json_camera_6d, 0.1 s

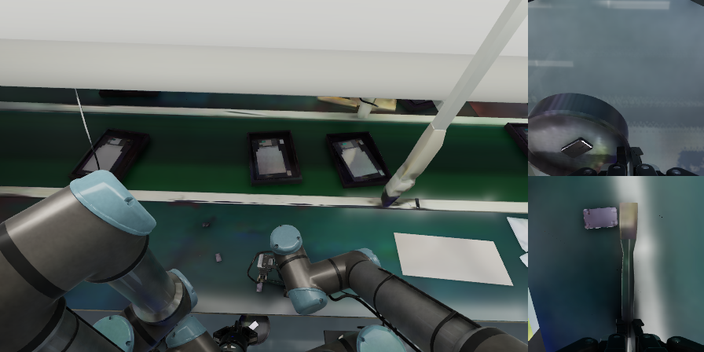R 91 349 897, 13 64 76, 19 -76 62, 9. L -81 468 870, 2 7 100, -100 -1 2, 6. Camera 935, 2 -62 -78
{"right": {"position": [0.091, 0.349, 0.897], "rotation": [-0.974, -0.060, 0.219, 0.186, -0.765, 0.617], "gripper": 0.009}, "left": {"position": [-0.081, 0.468, 0.870], "rotation": [-0.007, 0.997, -0.074, -1.000, -0.006, 0.017], "gripper": 0.006}}

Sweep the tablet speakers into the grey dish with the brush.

{"right": {"position": [0.079, 0.398, 0.858], "rotation": [-0.973, -0.054, 0.226, 0.186, -0.763, 0.619], "gripper": 0.000}, "left": {"position": [-0.081, 0.468, 0.870], "rotation": [-0.006, 0.997, -0.075, -1.000, -0.005, 0.017], "gripper": 0.000}}
